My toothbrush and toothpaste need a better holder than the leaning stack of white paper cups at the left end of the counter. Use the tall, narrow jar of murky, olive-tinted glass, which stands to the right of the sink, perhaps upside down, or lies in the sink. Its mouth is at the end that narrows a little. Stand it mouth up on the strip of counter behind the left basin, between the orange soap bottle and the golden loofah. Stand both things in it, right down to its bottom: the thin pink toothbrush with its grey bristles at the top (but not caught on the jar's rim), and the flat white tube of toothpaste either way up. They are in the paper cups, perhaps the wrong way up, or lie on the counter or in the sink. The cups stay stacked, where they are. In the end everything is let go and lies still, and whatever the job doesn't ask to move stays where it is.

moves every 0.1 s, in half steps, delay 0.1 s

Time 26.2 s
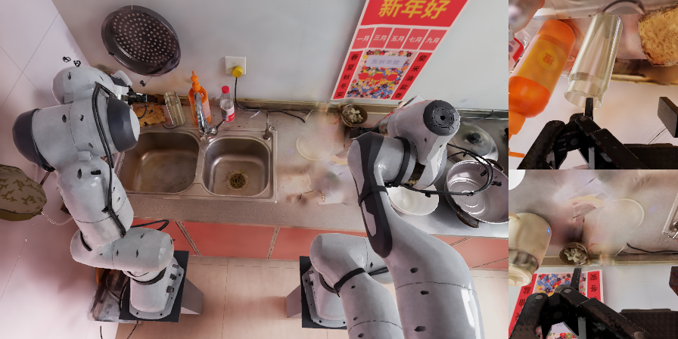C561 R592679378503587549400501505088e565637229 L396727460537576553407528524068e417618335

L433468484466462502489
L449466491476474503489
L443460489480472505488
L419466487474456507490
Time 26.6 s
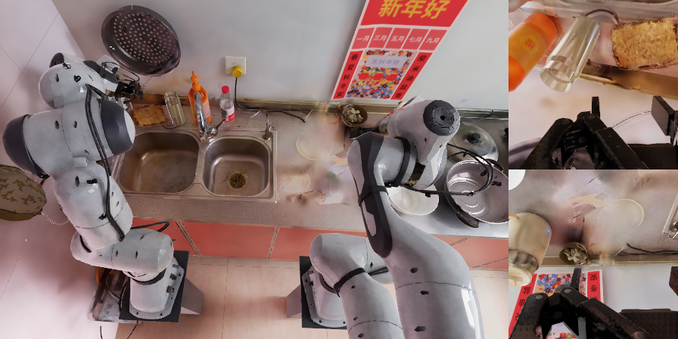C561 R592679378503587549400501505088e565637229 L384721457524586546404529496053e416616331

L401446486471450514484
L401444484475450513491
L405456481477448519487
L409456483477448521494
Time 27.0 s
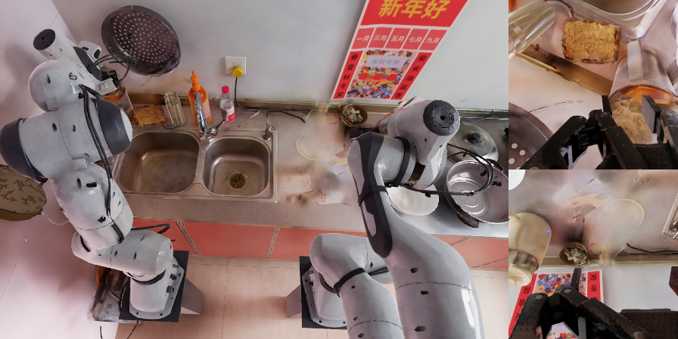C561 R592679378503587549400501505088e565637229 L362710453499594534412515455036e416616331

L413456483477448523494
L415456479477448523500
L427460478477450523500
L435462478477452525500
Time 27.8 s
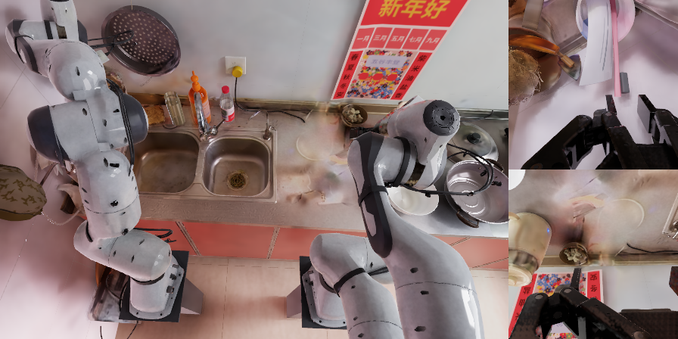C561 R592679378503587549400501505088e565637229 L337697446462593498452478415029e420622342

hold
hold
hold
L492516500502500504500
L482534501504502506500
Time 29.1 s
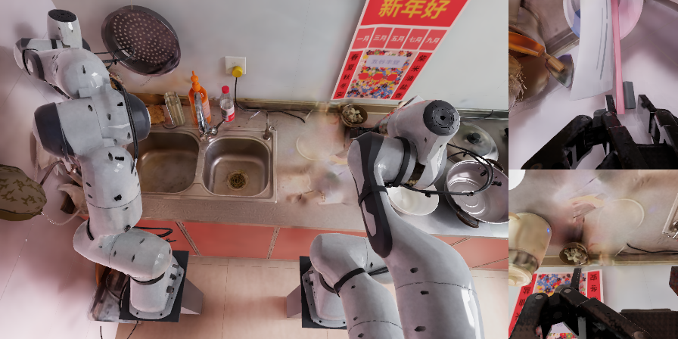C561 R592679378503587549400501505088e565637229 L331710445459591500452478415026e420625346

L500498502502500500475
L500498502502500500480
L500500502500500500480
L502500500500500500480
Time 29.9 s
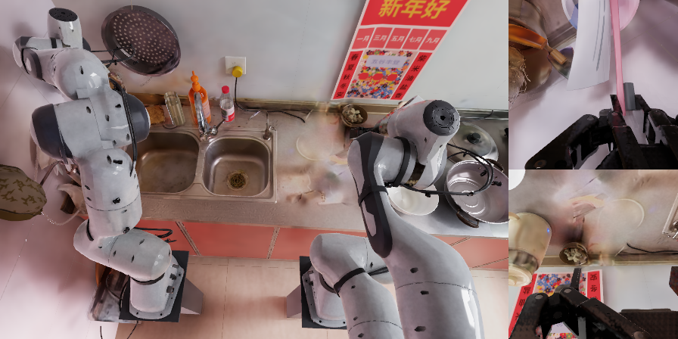C561 R592679378503587549400501505088e565637229 L332704446455589504452480415020e420622341

L512446497513508509490
L514438497513510511490
L516436497515514511490
L516438497515516511490
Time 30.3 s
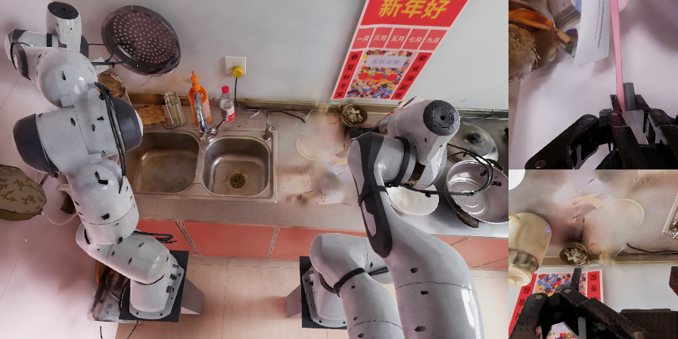C561 R592679378503587549400501505088e565637229 L335691447449585516446484417020e419616331

L514452497513514509490
L510464495508510508490
L504484500504504506490
hold
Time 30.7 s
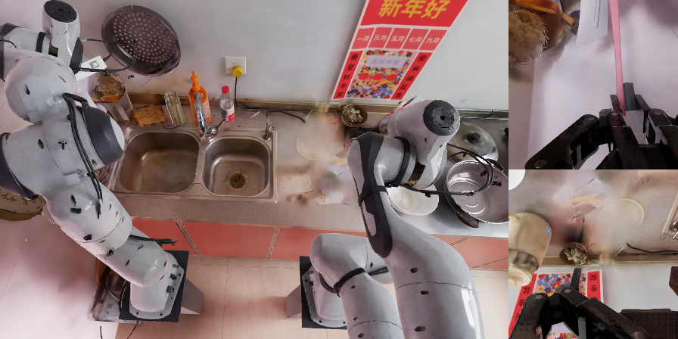C561 R592679378503587549400501505088e565637229 L337683446447580526441486421020e415612321

hold
hold
hold
hold
hold
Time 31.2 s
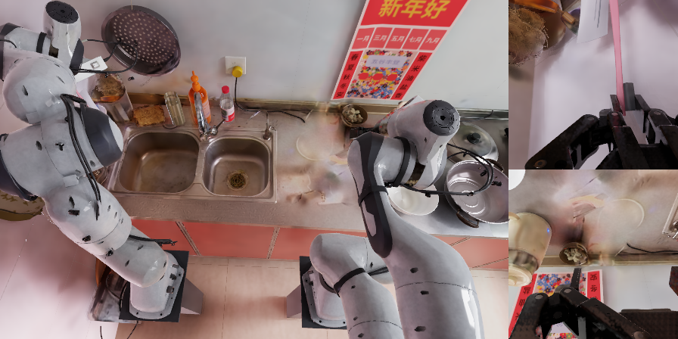C561 R592679378503587549400501505088e565637229 L337683446446580526441486421020e415612320

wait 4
L522496507
L545492513
L569486514504520496490
L575480510510538491490
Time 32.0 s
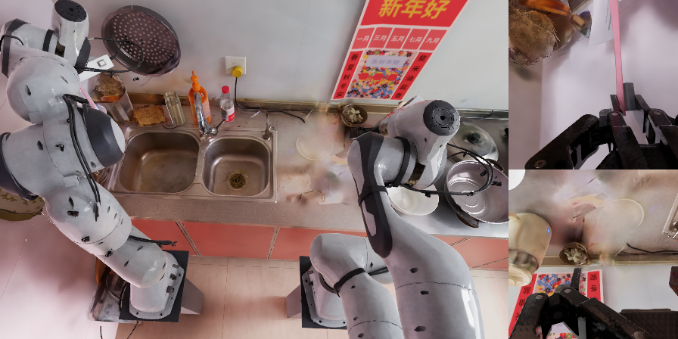C561 R592679378503587549400501505088e565637229 L346681450447580529437486424020e413612317

L568486500515552489490
L564492498516556493490
L570500506518556497490
L575500510518556497490
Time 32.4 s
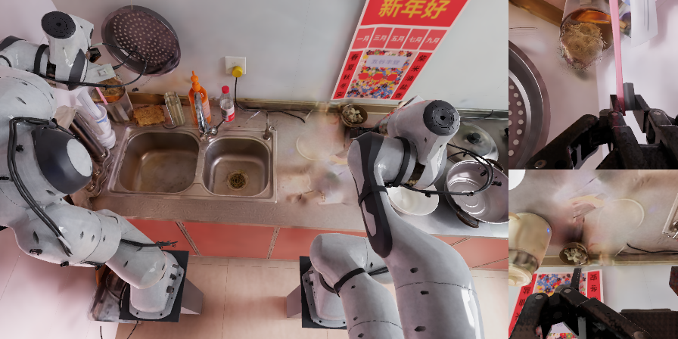C561 R592679378503587549400501505088e565637229 L360679451468577556411497454020e403611304

L581508511516558497490
L585514513516558495490
L591520519516558495490
L595524523514558495490
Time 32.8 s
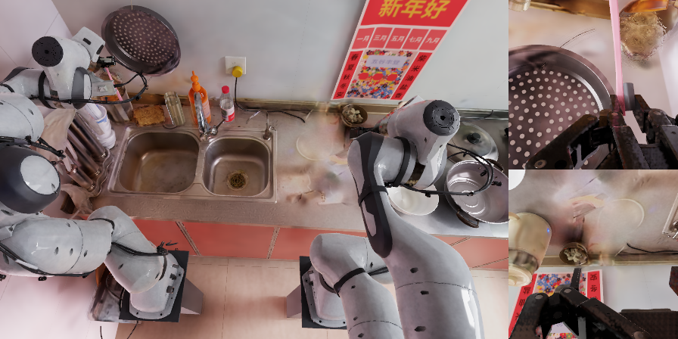C561 R592679378503587549400501505088e565637229 L378681455497569572400501495020e389616298

L600526526514558495490
L600524528516558495490
L596526531520556495490
L596524533524554495490
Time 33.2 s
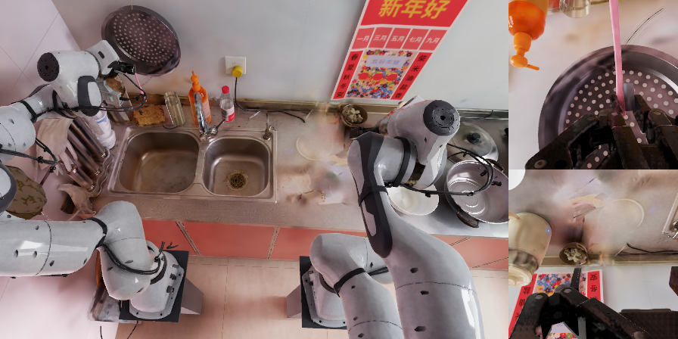C561 R592679378503587549400501505088e565637229 L400687460531560573407502537020e368629303

L578522542520536497490
L559520549512520497490
L537512548504508502490
L528510542
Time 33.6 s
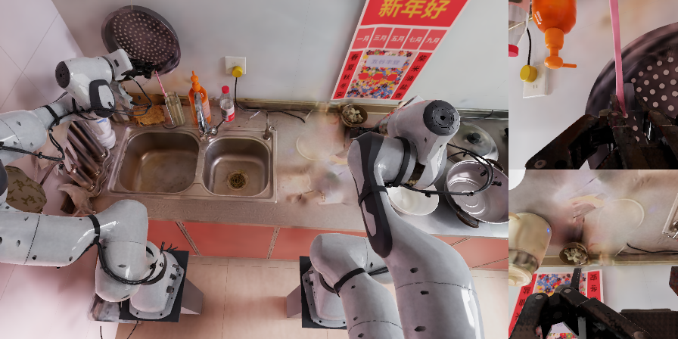C561 R592679378503587549400501505088e565637229 L415692469546553571416499555020e357642314

L505508522
L500500506
L498494498
L498496496
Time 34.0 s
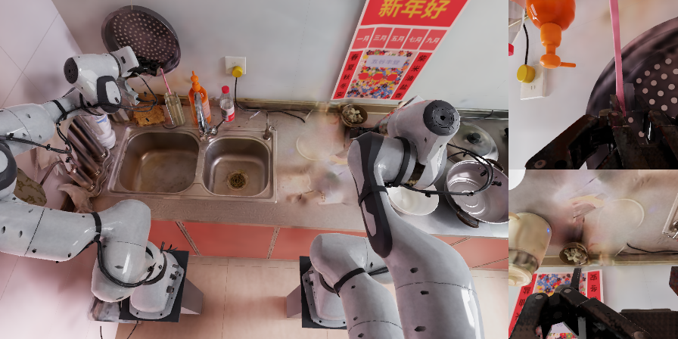C561 R592679378503587549400501505088e565637229 L416694472546553571416499554020e358643319

L500496498
L500496498
hold
hold
hold
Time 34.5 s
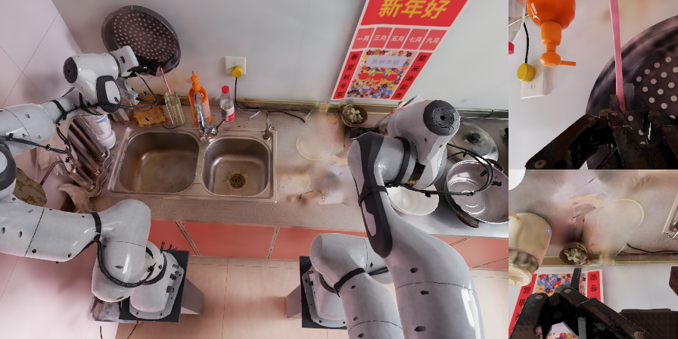C561 R592679378503587549400501505088e565637229 L416693472546553571416499554020e358642320

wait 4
L500522500500498500490
L502542500500496502490
L504560504500492502490
L508564506500492502490
L506568508500492502490
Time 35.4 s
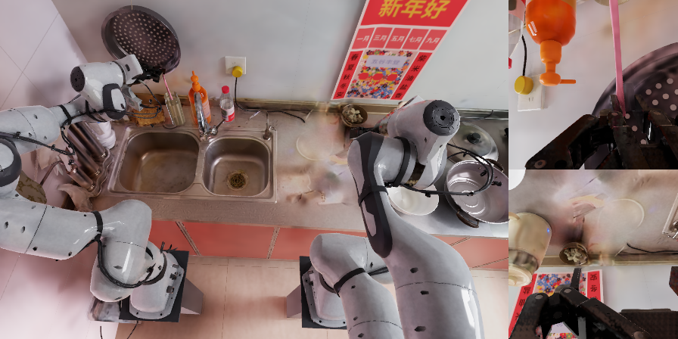C561 R592679378503587549400501505088e565637229 L416704472543554572414499551020e361641323

L504568506500492502490
L502566506500492504490
L504560506500492504490
L502534506
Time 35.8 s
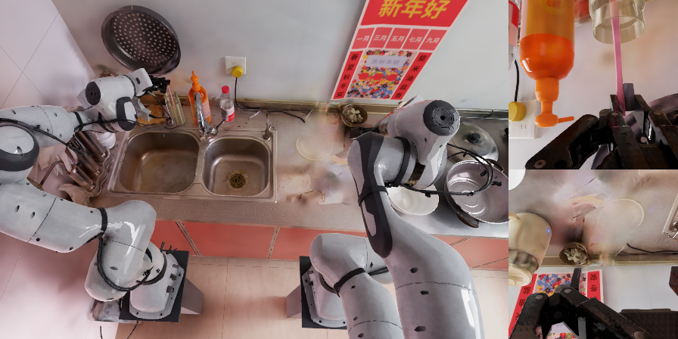C561 R592679378503587549400501505088e565637229 L417718472538555574412498547020e365640330

L502530506498496502490
L498534506496496504490
L502530508
L509520512498496502490
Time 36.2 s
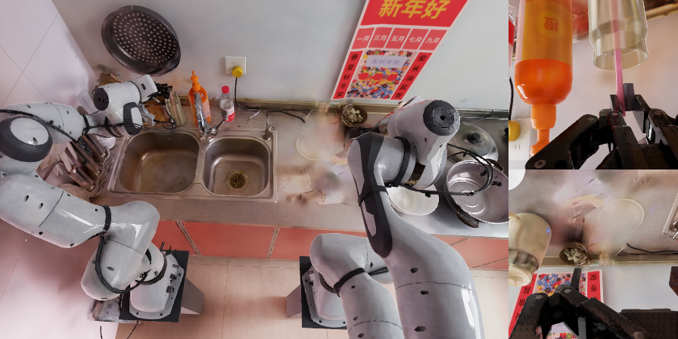C561 R592679378503587549400501505088e565637229 L418725473536557574411497545020e369640335

L498520508
L500520508498496502490
L502512506
L500510506498498502490
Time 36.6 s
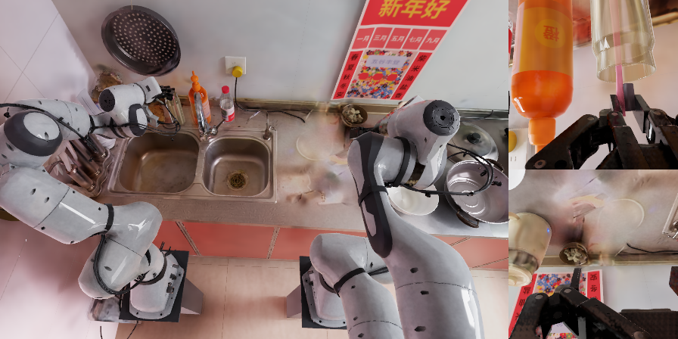C561 R592679378503587549400501505088e565637229 L419729474534559573410497544020e372640339

L498510506
L500512506
L502514506498498502490
L502512506
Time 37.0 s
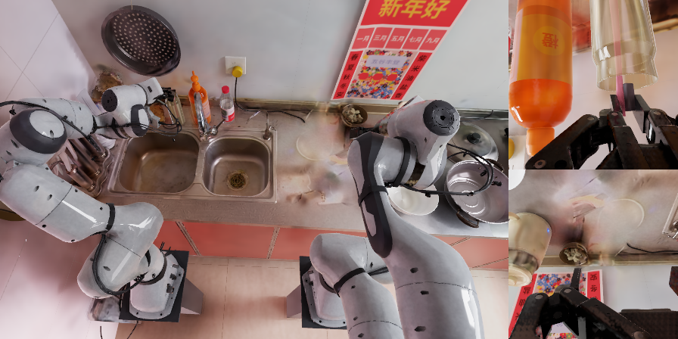C561 R592679378503587549400501505088e565637229 L419732474533561572410497543020e373640341

L502504506
L500498504
L496498502
hold
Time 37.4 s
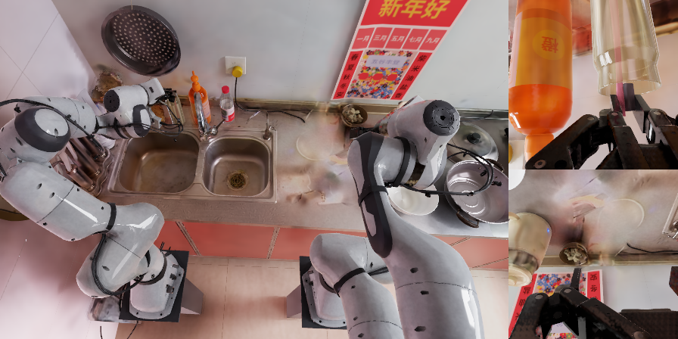C561 R592679378503587549400501505088e565637229 L419733475532561572410497543020e375640342

hold
hold
hold
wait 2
L500500500500500500514
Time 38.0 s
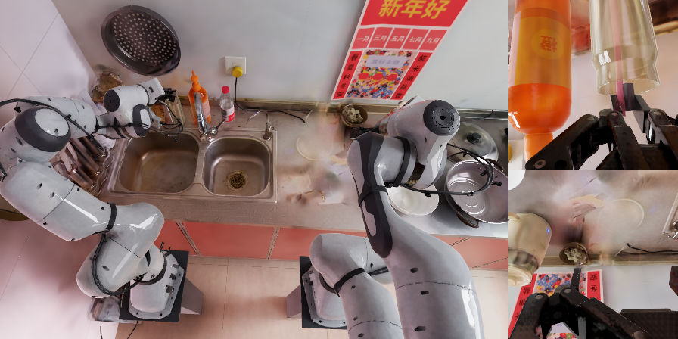C561 R592679378503587549400501505088e565637229 L419733475532561573410496543020e375640342

L500500500500500500511
L500500500500500500511
hold
hold
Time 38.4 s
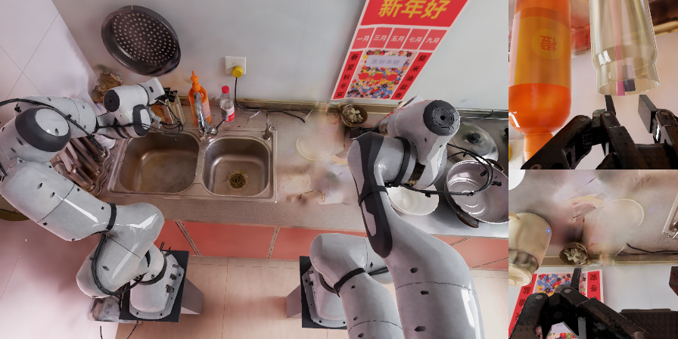C561 R592679378503587549400501505088e565637229 L419733475532561573410496543031e375640342

hold
L495478490
L491458480
L469444448490492499500
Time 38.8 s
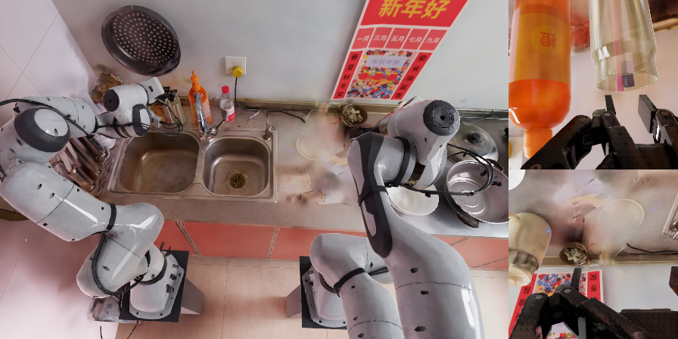C561 R592679378503587549400501505088e565637229 L418728474532560573410496543031e375636337

L454448424482484497500
L445454409478480497505
L445460407476478495505
L441462407476476495506
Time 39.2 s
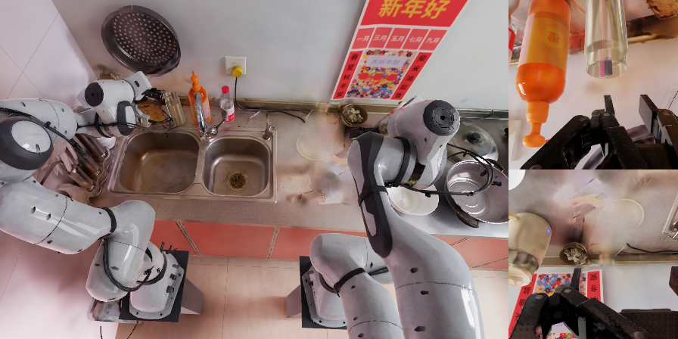C561 R592679378503587549400501505088e565637229 L407719458523570568404504528036e379625319

L437460407478474495500
L435462414478470497506
L429462420476468497500
L416462439474464499507
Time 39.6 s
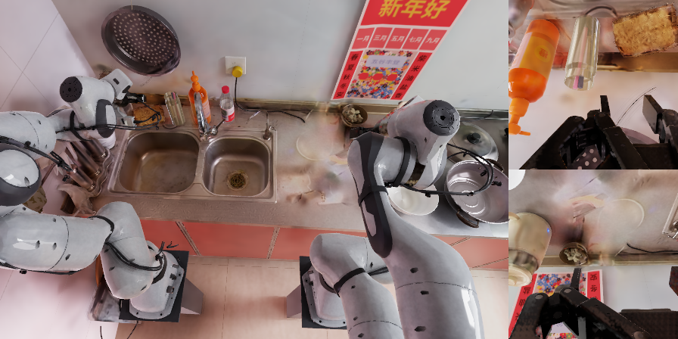C561 R592679378503587549400501505088e565637229 L391711440511580559401510504043e385617300

L409462453476462501500
L399470482478460503507
L396476502480458503500
L397482528482460505506
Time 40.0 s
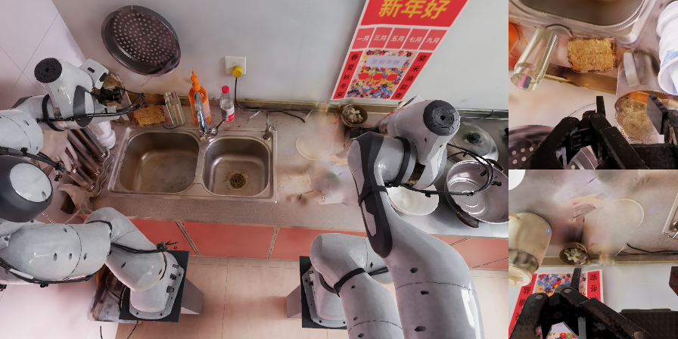C561 R592679378503587549400501505088e565637229 L369705435494589546404508472050e397613298

L402486542484464507500
L407490547486464507508
L412490543488468505500
L450494529494482502500
